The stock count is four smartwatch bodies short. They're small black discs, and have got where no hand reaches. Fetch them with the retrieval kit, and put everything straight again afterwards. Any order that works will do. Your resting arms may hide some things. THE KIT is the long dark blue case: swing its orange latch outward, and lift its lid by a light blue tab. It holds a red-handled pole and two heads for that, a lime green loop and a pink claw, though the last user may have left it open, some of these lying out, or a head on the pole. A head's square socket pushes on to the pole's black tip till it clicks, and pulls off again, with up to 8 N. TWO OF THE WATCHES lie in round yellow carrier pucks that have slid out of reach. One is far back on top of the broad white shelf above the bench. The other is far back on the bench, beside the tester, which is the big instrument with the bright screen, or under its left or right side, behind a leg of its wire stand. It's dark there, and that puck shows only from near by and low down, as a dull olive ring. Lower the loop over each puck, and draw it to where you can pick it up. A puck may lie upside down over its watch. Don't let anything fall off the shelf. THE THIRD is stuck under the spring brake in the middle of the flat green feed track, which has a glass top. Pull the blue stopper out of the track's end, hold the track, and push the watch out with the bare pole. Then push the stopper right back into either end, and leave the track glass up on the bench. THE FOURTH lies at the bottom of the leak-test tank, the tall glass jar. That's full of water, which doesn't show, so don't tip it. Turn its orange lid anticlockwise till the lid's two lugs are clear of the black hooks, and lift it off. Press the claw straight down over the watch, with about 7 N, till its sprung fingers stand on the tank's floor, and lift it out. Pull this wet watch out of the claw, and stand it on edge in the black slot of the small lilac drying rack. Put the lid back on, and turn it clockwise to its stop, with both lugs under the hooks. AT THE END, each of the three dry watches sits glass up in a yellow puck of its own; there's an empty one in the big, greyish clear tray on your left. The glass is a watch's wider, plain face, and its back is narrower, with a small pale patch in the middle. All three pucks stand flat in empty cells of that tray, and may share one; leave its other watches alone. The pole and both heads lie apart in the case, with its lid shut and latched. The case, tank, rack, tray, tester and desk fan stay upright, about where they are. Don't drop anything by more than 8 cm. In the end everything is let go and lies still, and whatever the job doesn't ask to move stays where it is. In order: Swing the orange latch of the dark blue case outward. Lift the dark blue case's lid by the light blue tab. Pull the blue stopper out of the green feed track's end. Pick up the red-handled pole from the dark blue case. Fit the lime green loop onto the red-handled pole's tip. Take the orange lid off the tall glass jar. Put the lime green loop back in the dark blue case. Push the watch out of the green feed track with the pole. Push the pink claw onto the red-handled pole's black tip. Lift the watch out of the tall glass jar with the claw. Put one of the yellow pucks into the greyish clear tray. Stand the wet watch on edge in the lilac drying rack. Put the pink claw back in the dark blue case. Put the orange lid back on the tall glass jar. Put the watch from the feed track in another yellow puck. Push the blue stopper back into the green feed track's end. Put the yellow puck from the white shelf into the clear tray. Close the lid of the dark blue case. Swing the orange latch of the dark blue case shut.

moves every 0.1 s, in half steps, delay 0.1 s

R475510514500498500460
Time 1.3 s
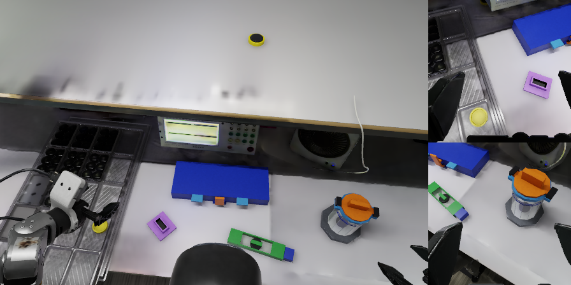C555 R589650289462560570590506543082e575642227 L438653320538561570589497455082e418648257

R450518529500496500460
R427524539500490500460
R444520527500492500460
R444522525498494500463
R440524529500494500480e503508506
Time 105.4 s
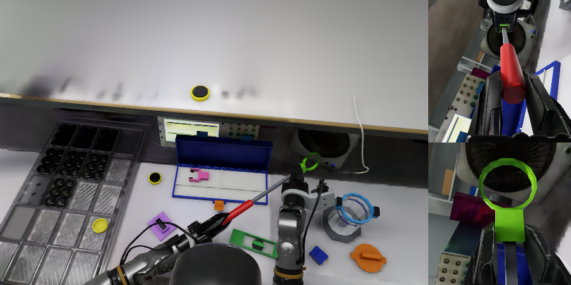C555 R555672349527520594528592472022e539685267 L509677318584492554527592471018e431674270

hold
hold
hold
hold
R508498499502502498490 L500502498
R514498501502506496490
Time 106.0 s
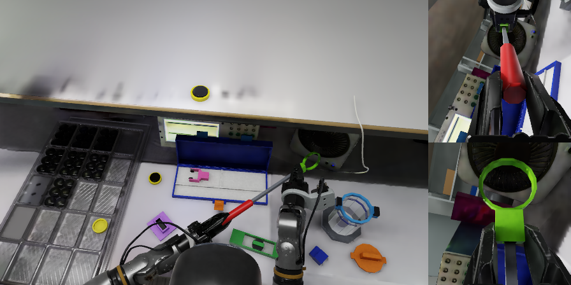C555 R555671349526519594528592473022e539685267 L508676318584492554528592471018e431674270

R518498500504508496490 L500504498
R518500500502508496490 L500504498
R522498498502508496490 L498504498
R526496498501510494490 L498504498
R524498500501508494490 L498506500
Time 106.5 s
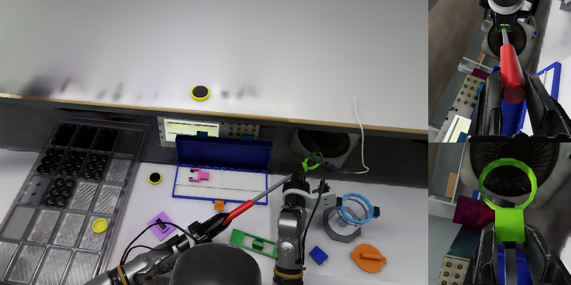C555 R557671349529517594529592474022e539685267 L509676318584491553528591471018e431674270

R522498500501508494490 L496506502
R512498501500498498490 L496506502
R508498501496490500490 L496504504
R504500502493492509490 L498502504
R502500500491500515490 L498502504
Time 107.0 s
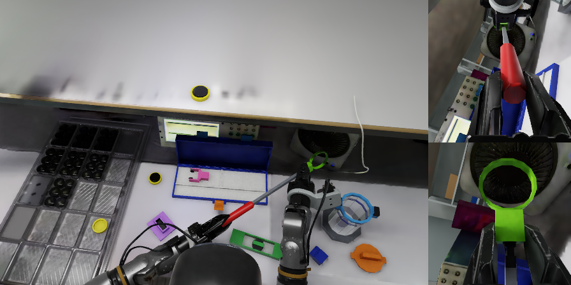C555 R559671350528518594530592474022e540684268 L509677317585491553528591470018e431674269

R502500500495512510490 L498502504
R502498498500518500490
R504498498502514496490
R504500500502508496490
hold
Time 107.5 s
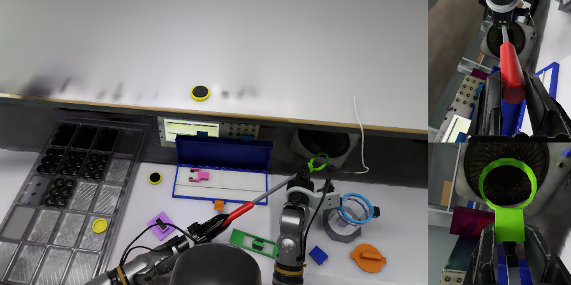C555 R559670349534520592524593471022e538684269 L508677317584492553528591471018e431674269

hold
hold
hold
hold
R506498503 L495498494
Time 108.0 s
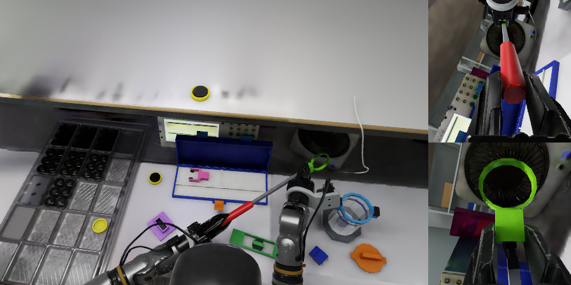C555 R560671349535520592524593471022e539684269 L508677318584492554527592471018e430674269

R511498507 L489500491
R511496509500496500490 L485500489498500498490
R511500509 L489492485497502494490
R493492507497480488490 L489488489483498491490
R478484504496466476490 L486488495467494487490
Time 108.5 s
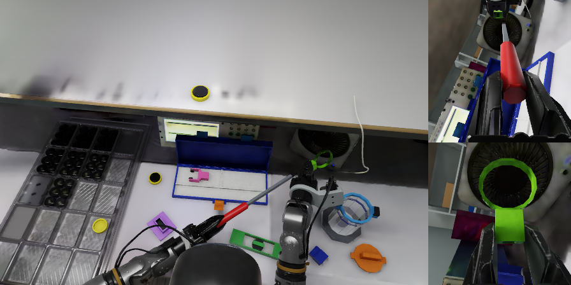C555 R562669351533519592527592472022e542683270 L505679317582496556527591468018e428672267

R462476501495452466490 L478486502450488484490
R452478500495446464490 L470486507444486483490
R447484497493444463490 L453478508442488479490
R449490494492446461490 L437472512442488477490
R451498494495446462490 L413458512453492472490
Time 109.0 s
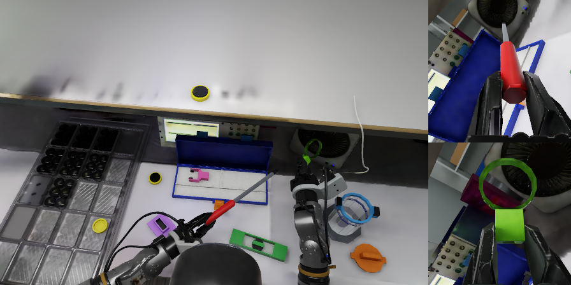C555 R554663351503516599561578485022e554680268 L495680319575516564539568438018e424664262

R453502494495446462490 L401442511465496467490
R457510494493448463490 L388436502477498462490
R461514493493448463490 L384422500488496455490e491442443
R463518493493448463490 L382428480489492449490e502476428
R465522495493450463490 L381432468491488445490
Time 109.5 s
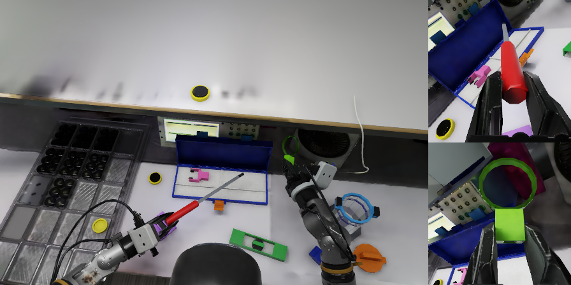C555 R544664351469524592583555513022e565672269 L470674316576516564556535425018e419648252

R465530495493452463490 L389446450487488445490
R469532495494452460490 L394458441485486443490
R473540494494452460490 L430468460493488463490
R475546494494452460490 L463476487502492482490
R476554496494454460490 L488484499506498495490
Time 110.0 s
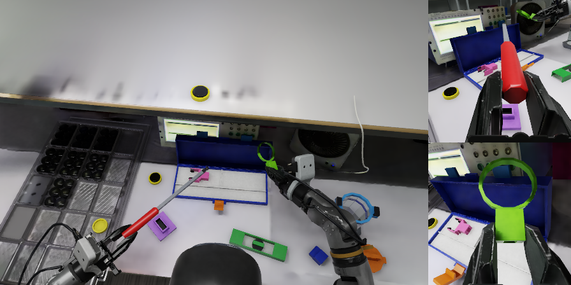C555 R535671350445540573583530547022e570663274 L453668307573499568568506427018e421646239

R478558496494454458490 L492490501
R478558500496456460490 L494492501
R482566500496456458490 L494492501
R480570500496456460490 L496494500
R476574500496454460490 L496498500
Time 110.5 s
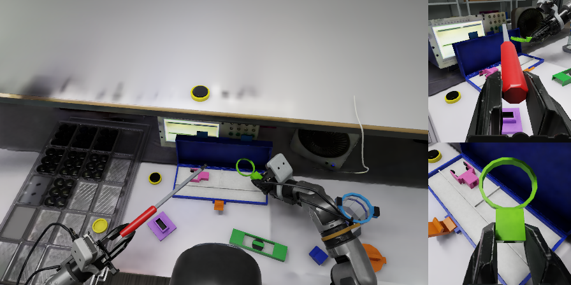C555 R526685349437562547565508576022e568658282 L453667307573498569569506428018e421645239

R490546505498472474490
R507520507499492488490
R513496509
R507486511504504504490
R507484511504504504490
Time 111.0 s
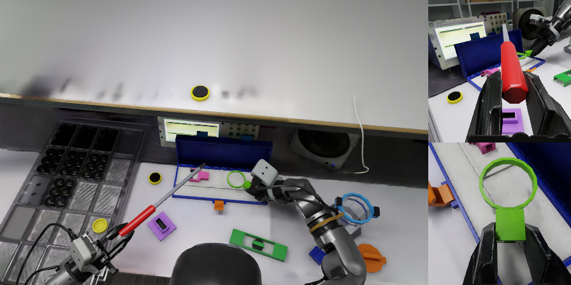C555 R524693348439571537554502584022e564657286 L452666307572498569569507428018e421645239

R507484511505506506490
R507486509502506504490
R505490506
R502496502
hold
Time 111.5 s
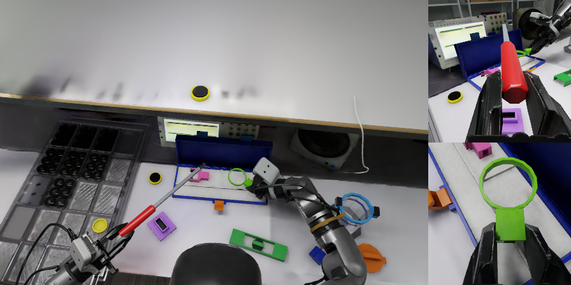C555 R525691349439569539555502583022e564657286 L452667307572498569569507428018e421645239

hold
hold
hold
R499512508
R499524514
R500530518
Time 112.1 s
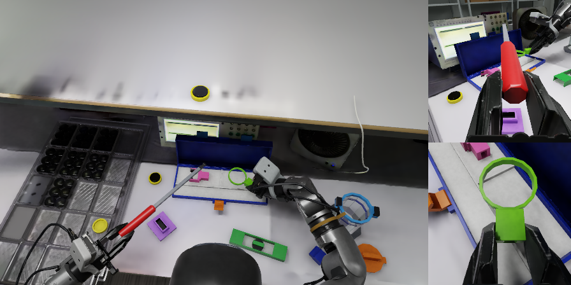C555 R525692350439568540556503582022e564657286 L452667307572498569569507428018e421645239

R501530514500500498490
R501522508
R500518504
R498516500
R498520498
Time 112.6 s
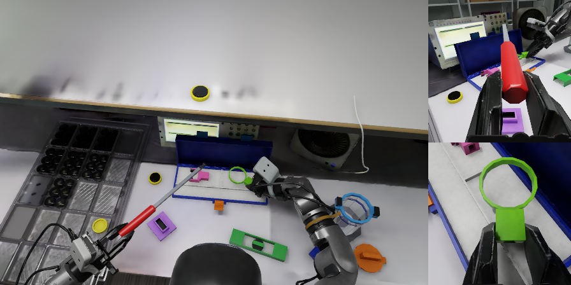C555 R525696353439568540557503582022e561658288 L452667307572498569569507428018e421645239

R498520498
R498522498
R498524496
R497520494
R499514494
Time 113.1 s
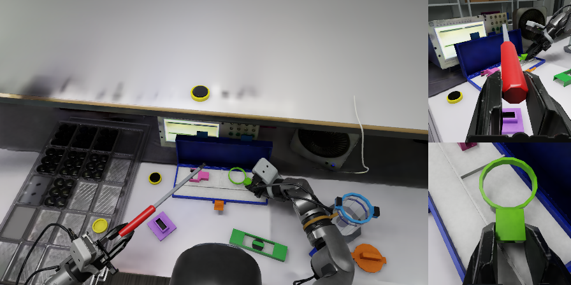C555 R525698353439568541557502582022e560659288 L452667307572498569569507428018e421645239

R497512494
R497510494498498498514
R499510494498498498509
R497510494498498498507
R500508496
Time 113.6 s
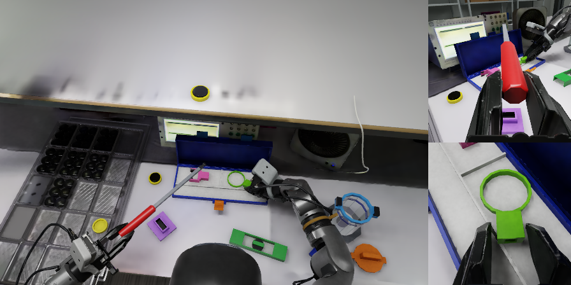C555 R525699353439568540557502582031e560660288 L452667307572498569569507428018e421645239

R500506498
hold
hold
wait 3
R500482500
R500462500
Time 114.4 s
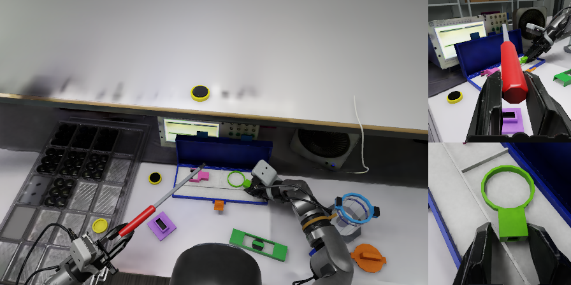C555 R525700352440569540557502582031e560659288 L452667307572498569569507428018e421645239

R500446500
R496436504
R498452472498494496540
R501468442495488490540
R499480444495488492528
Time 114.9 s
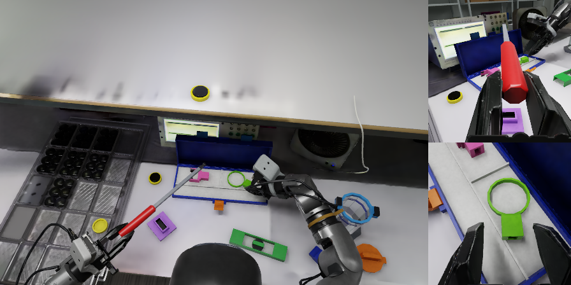C555 R526691348441572536554501584063e564655286 L452667307572498569569507428018e421645239

R494490438495488490509
R496494430495486490500
R503494417493484487500
R499494416493482487500
R497494416493482487500
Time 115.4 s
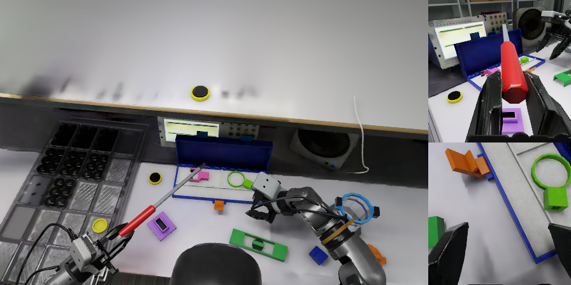C555 R526690332445579525544502590071e571653280 L452667307572498569569507428018e421645239

R499496422493484487500
R499496446495490490500e512500481
R500498456497492492500e509502483
R503498462497494492500
R507496465499494492500
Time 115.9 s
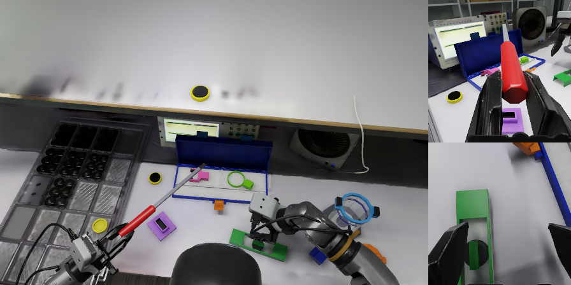C555 R525690319449584517535502594071e575651275 L452667307572498569569507428018e421645239

R505498467497496494500
R503498472497496494500
R504498480
R505500484498498496500
R505500486
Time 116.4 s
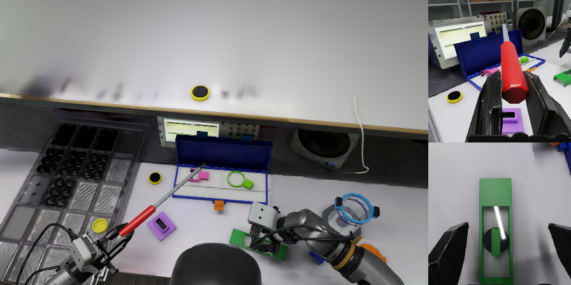C555 R525690313452586514531502595071e576650273 L452667307572498569569507428018e421645239

R505500486498498496500
R505500486
R505500488
R503498492
R504500498
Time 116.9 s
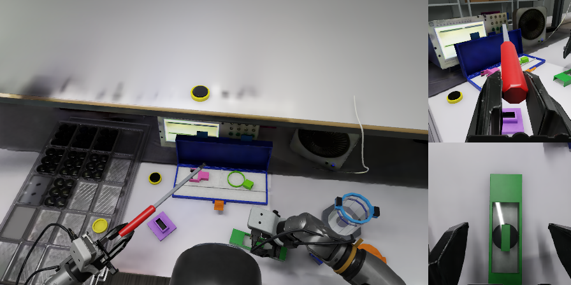C555 R525690311452587512529503596071e577649272 L452667307572498569569507428018e421645239

R506500499
R506500499
R506500499
hold
hold
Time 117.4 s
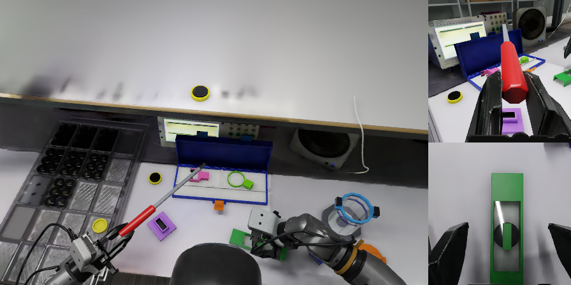C555 R526690311453587512530503595071e577649272 L452667307572498569569507428018e421645239

hold
R506518497500500498483
R510532497500502498483
R510532499500502498490
R506530503
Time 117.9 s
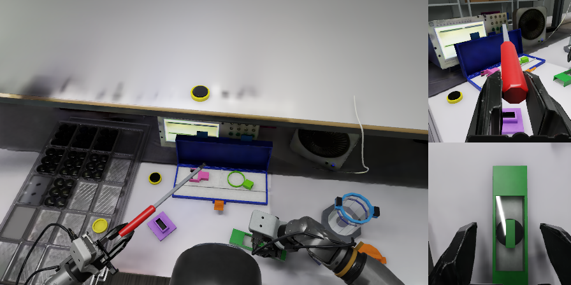C555 R527694310453588512531504595055e577650271 L452667307572498569569507428018e421645239

R504526504
R502526502
R502518502
R498516502
R498514502
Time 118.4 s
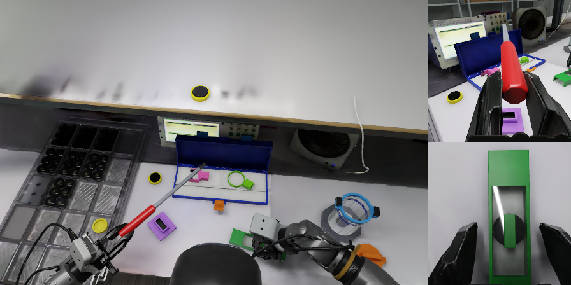C555 R528698310454588512531503595055e577652269 L452667307572498569569507428018e421645239

R498516500
R500516500
R498516500
R498512500
R498508500
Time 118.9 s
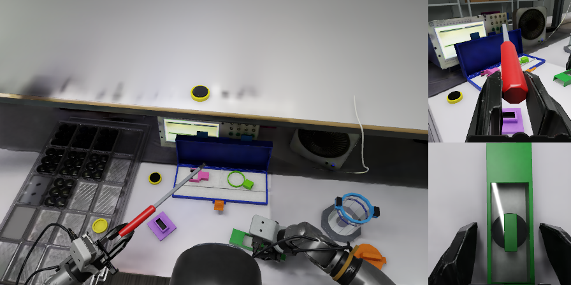C555 R528701310454588512531503595055e577653269 L452667307572498569569507428018e421645239

R500504500
R498502500500500500460
R498502500500500500460
R498502500500500500460
R498502500500498500463
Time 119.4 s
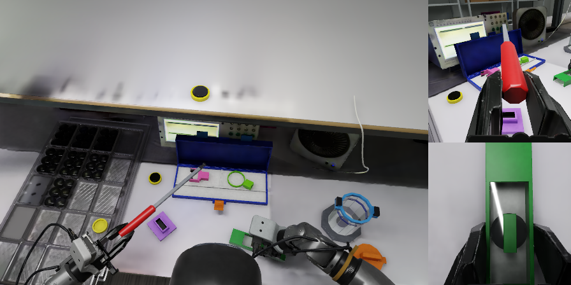C555 R528701310454588513532503595038e577653269 L452667307572498569569507428018e421645239

R500502498500498500463
R500502498500500500463
hold
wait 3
R500490498 L504508480491516509490
R500478500 L508516459483530518490
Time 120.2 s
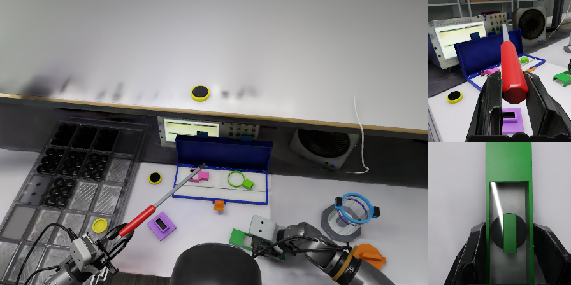C555 R527701310454588513531503595038e577653269 L453667306574499567567506426018e421644240

R500468500 L508520449478540522490
R500458504 L508518449480542522490
R530466523500484498490 L506520449478542522490
R560474545500468496490 L505520447478542524490
R575464558500460502490 L501514468485528515490
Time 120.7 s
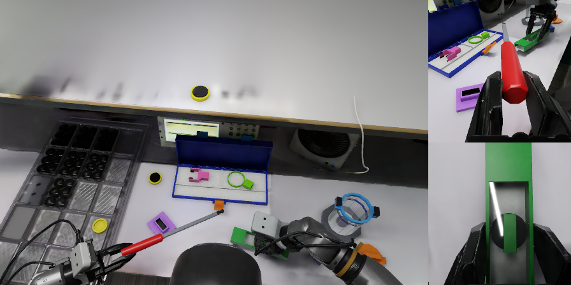C555 R531695313453588508524504597038e577650271 L455672293590523538539500408018e421637241

R571450550497458510490 L499508484495512509490
R533460535498454520490 L496502498
R500480524502448526490
R475502512503444530490
R473508512504444528490
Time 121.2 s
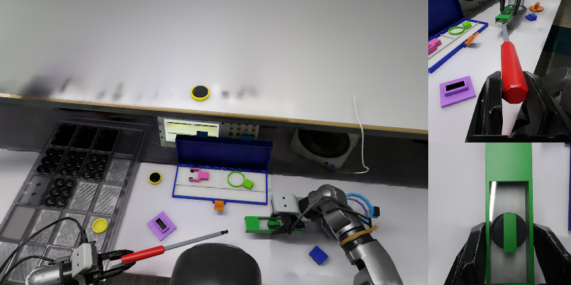C555 R536690320441580486487507599038e573650278 L455673292591527532533499406018e421636242

R483508512506458520490
R493506511505470514490
R492498503503484508490
R484496499503492506490
R473494492
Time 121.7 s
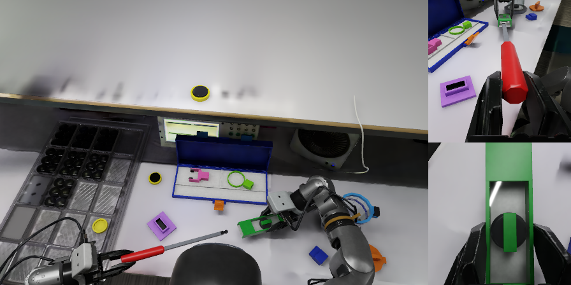C555 R532693321438574473465504593038e566652286 L455673292591527532534499406018e421636242

R465490493
R475490494e508480499
R488490499e504482502
R496490502
R494488505
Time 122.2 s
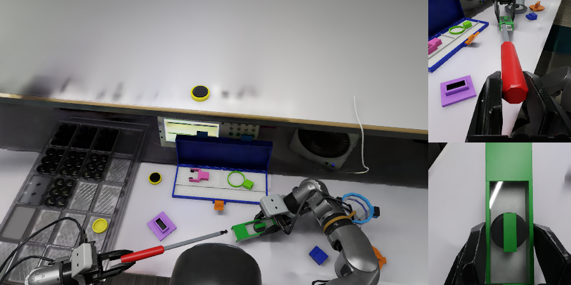C555 R528694319439574473464505593038e567651285 L455673292591527532534499406018e421636242

R497488506
R497486506
R498490504
R498494504
R498496502
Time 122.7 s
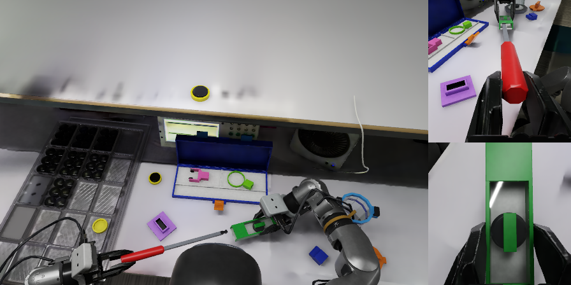C555 R528692319438574474464503593038e567650286 L455673292591527532534499406018e421636242

hold
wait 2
R494494505
R487490509
R489492507
R492498503
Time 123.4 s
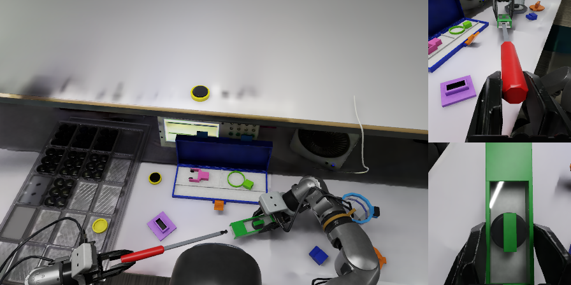C555 R526691321438574474464502593038e567650286 L455673292591527532534499406018e421636242

hold
hold
R494498499
R490498497
R486496495
R492498497
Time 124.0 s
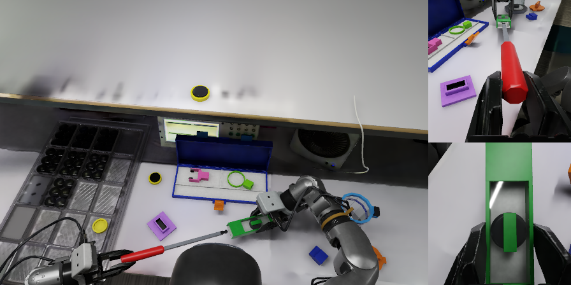C555 R525690320437574474464503593038e567650286 L455673292591527532534499406018e421636242

R494498497
R492498497
R490498495
R490498495e500482504
R490498495e500482504
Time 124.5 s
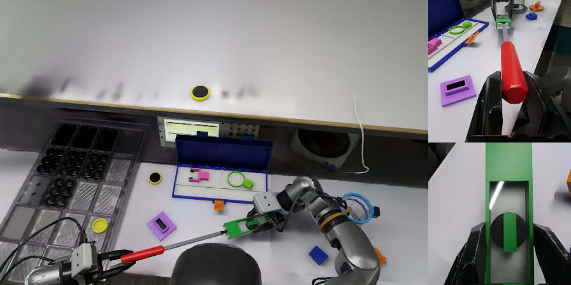C555 R522690320437574474464502593038e567649286 L455673292591527532534499406018e421636242

R489498493
R491504491
R498502496
hold
hold
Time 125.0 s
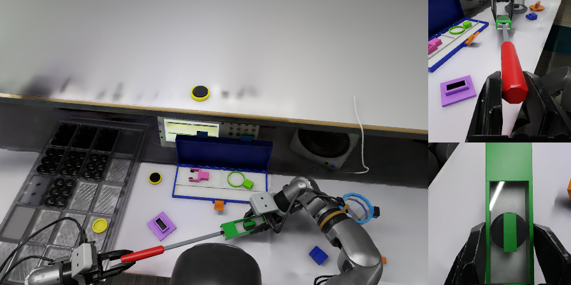C555 R521689319437574474464503593038e567647287 L455673292591527532534499406018e420636243

R500510498 L510510501
R499518494 L520522504
R497524492 L528530503
R497530488 L530532501
R495530488 L530532499
R497530488 L532534497
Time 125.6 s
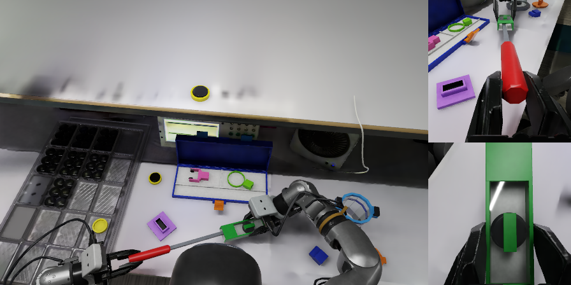C555 R521693318437574475465503594038e567648286 L459678293590527534535500406018e420638245

R497522492 L534528499
R500514496 L536522501
R502508498 L536516503
R502506496 L539514505
R502506496 L539514505
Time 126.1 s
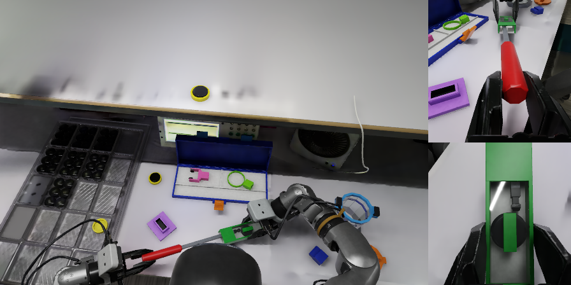C555 R520695317437574474465502593038e567649286 L465682295590527534536501407018e419642248

R500504496 L540512502496504498490
L544512502496504498490
R491496495 L549512504496506498490
R483494493499494508490 L553512505496506500490
R481494492499494508490 L555514505
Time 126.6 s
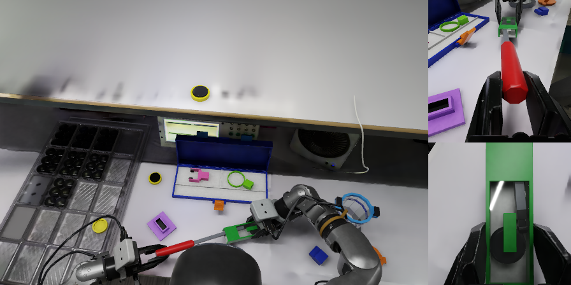C555 R522696318438575476467503594038e568649286 L473684299590527534535500406018e419645251

R486496495499496506490e497494506 L538512499
Re500490504 L532512497
L530510495e502524500
L532510499
L528508498
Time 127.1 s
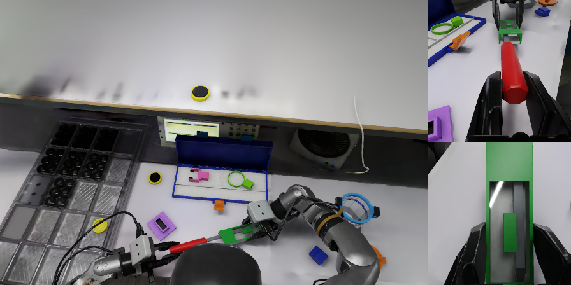C555 R520696317437573473464503593038e567649287 L480686301590527534535499406018e419650254

L526506498
L518504494
L516504495
L516504495
L518504496
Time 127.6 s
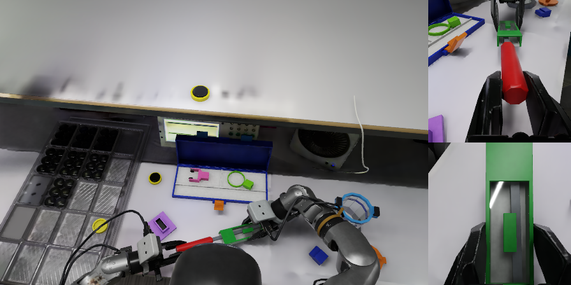C555 R520696317437573473464503593038e567649287 L483687302590527533535499406018e419653254

L518504496
L516504497
L512502495
L509500493
L507500491
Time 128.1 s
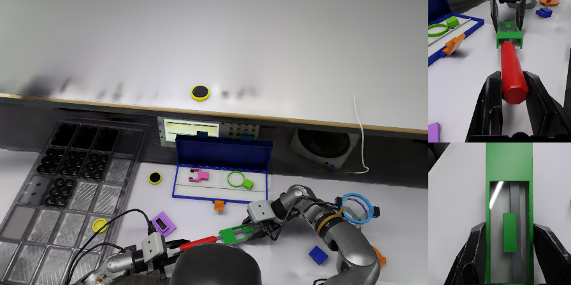C555 R520696317437573473464503593038e567649287 L485688302590527533535498406018e420655255

L507500491
L505500493
L505500493
L503500494
L504500496
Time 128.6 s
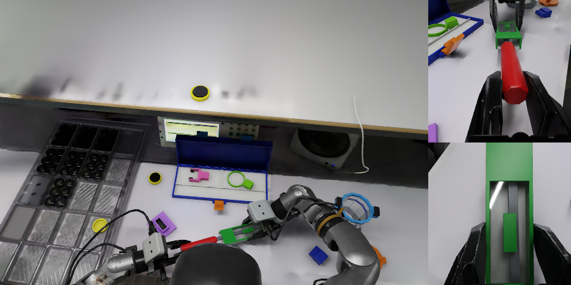C555 R520696317437573473464503593038e567649287 L486688302590528533535498406018e420655255

hold
hold
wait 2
L471492491
L444486481
L451484490
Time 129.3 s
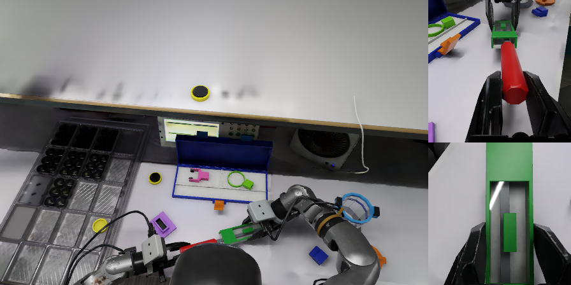C555 R520696317437573473464503593038e567649287 L482687298591528530532497405018e419652254

R500496500 L449478496506496499490
R500490500 L441470493504496498490
R500490500 L443468493506496497490
R498488500 L440464497508498499490
R498488498 L433462494508498499490
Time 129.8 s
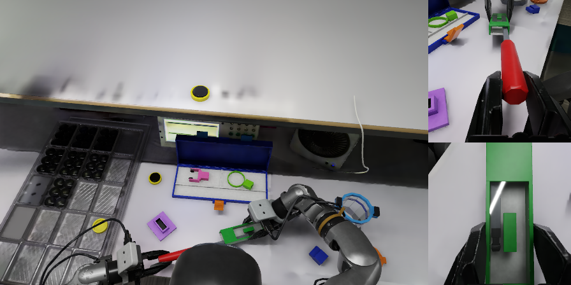C555 R520695317437573474465503594038e567648287 L471684294591529530533497406018e419641250

R498490498 L441464495508496497490
R498490498 L442464497510496499490
R498490498 L443468495508496499490
R500492498 L443470491506496499490
R498494498 L456476498506496499490
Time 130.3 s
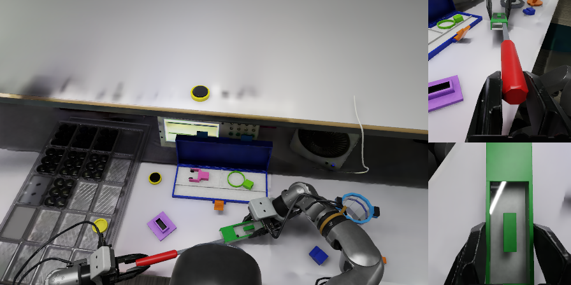C555 R520692317437573475465502594038e568647286 L460678291591528530532498405018e420638245

R510498501 L470480503504496500490
R520500504 L478482504504496500490
R525502508 L482484504504494500490e505502484
R516504505 L486490503504494500490e505504484
R512504501 L488492503502494500490
